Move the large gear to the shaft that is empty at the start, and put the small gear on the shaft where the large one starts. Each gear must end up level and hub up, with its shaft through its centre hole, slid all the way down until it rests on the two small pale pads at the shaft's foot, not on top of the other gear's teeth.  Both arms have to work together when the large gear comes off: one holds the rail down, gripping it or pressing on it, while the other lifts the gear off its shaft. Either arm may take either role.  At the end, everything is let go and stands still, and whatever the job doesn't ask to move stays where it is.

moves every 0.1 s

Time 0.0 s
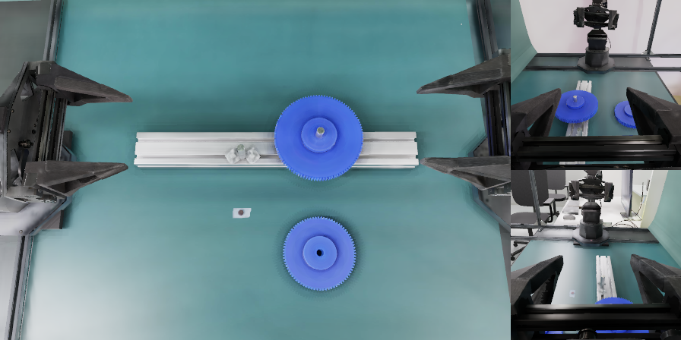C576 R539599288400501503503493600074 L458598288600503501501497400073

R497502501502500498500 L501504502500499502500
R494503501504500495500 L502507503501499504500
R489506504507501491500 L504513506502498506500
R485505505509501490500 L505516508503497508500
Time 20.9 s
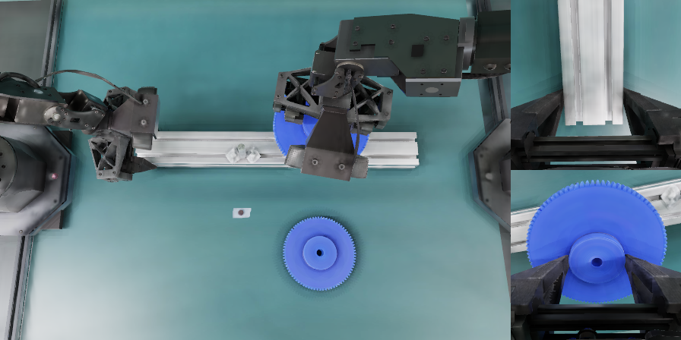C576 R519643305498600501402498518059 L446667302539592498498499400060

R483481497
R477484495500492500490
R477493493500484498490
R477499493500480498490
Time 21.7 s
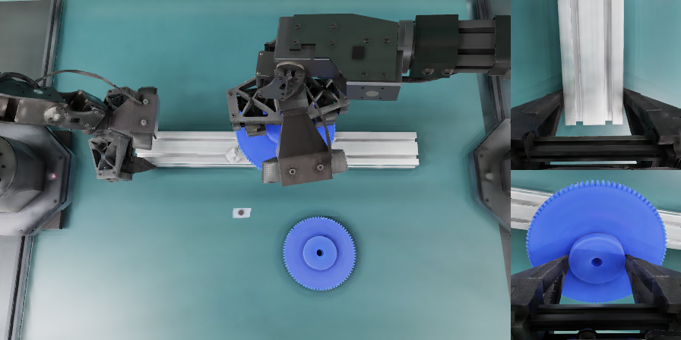C576 R503639302499600501401499484059 L446667302539592498498499400060

R470503490501494513490
R477501492501498512490
R481503493501499511490
R484504494500499510490
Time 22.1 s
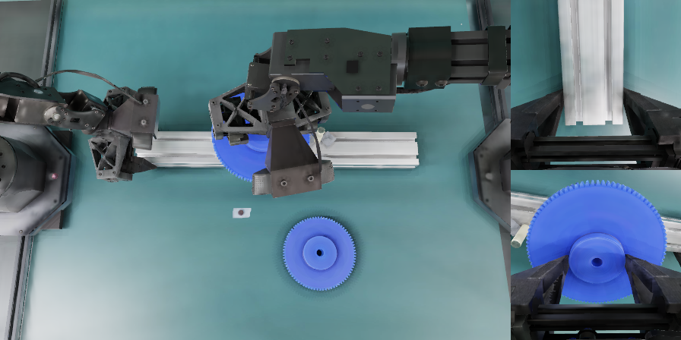C576 R495640300484599502403485480059 L446667302539592498498499400060

R485503494500500510490
R487501494500500509490
R492499495500500506490
R496500496500500504490
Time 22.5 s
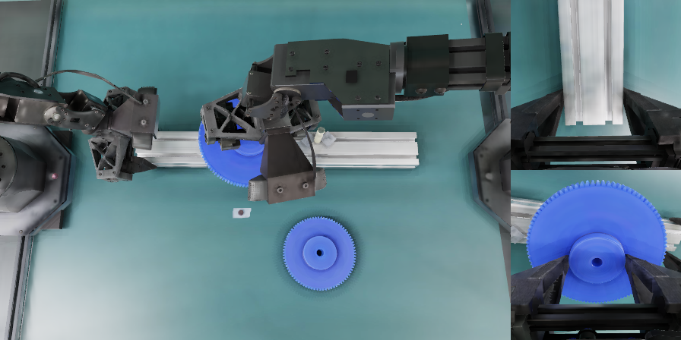C576 R490641298476597503405477479059 L446667302539592498498499400060

R498503497500501503490
R498504497
R497504497500500503490
R498507497
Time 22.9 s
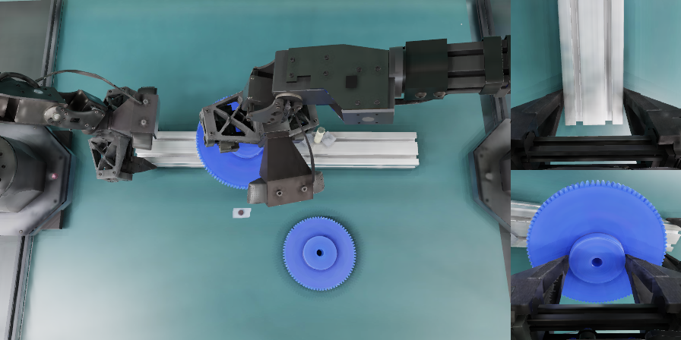C576 R489643298473596503406474480059 L446667302539592498498499400060

R498505498
R500504497
R501504498
R501504498
R501503498
R501503498
R501503499
R501503499
R501503499
R501503498
R501502499
hold
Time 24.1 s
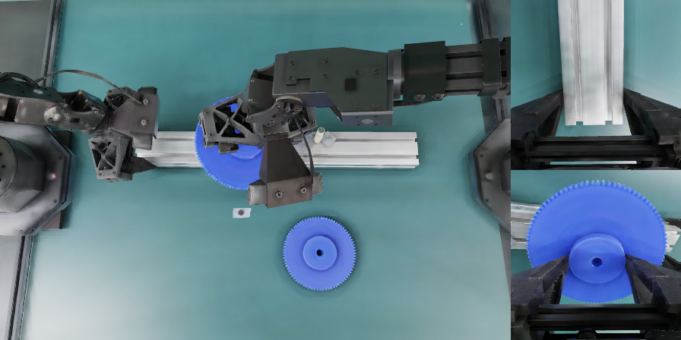C576 R489643298472596503406473479059 L446667302539592498498499400060

R501501498
R501502498
hold
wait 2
R501503499
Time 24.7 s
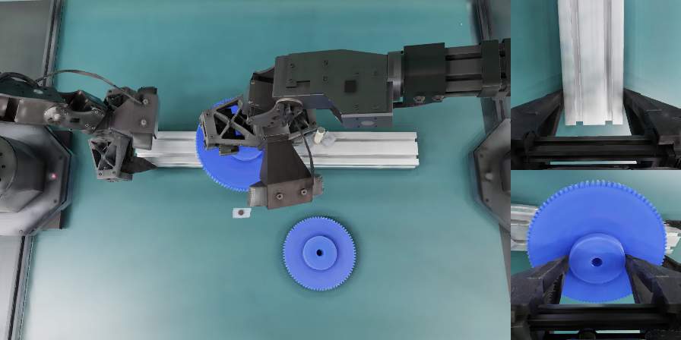C576 R489644297472596503406474479059 L446667302539592498498499400060

R501505499
R501505499
R500505498
R500507500
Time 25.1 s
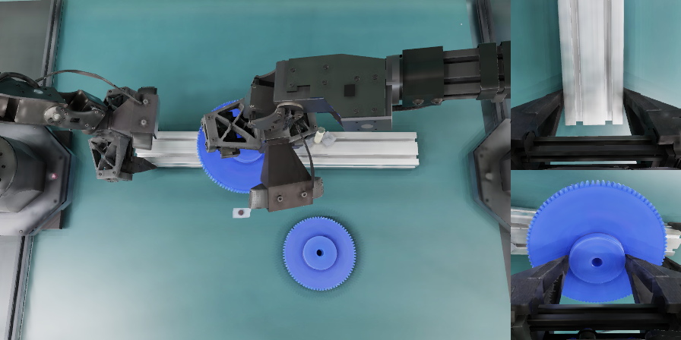C576 R489646297472596503406473480059 L446667302539592498498499400060

R500505500
R500506500
R501507500
R500506500
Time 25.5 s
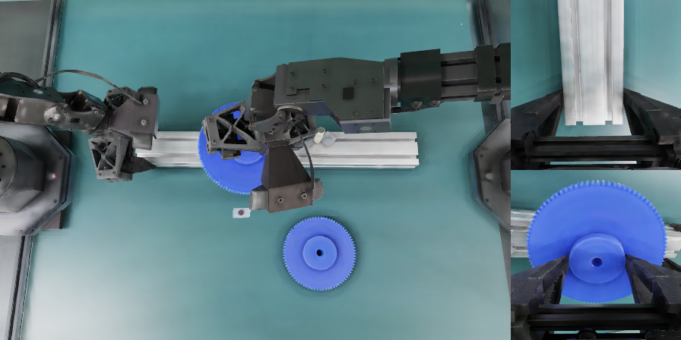C576 R489647297472596503406473480059 L446667302539592498498499400060

R500500500
R500500500
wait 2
R498501502
R496501503500500501490
R494502504
R491501504
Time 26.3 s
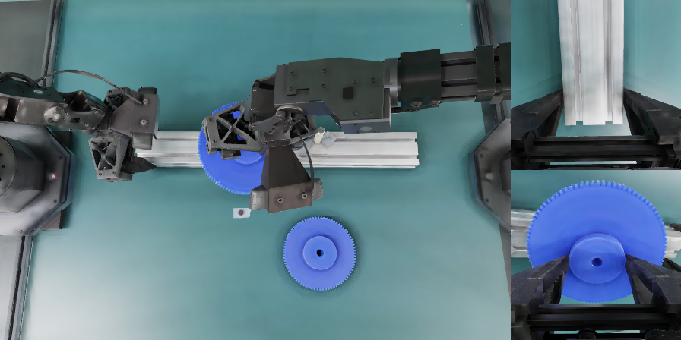C576 R489647297472596503406474480059 L446667302539592498498499400060

R489501504
R488500504
R488501503
R488500502
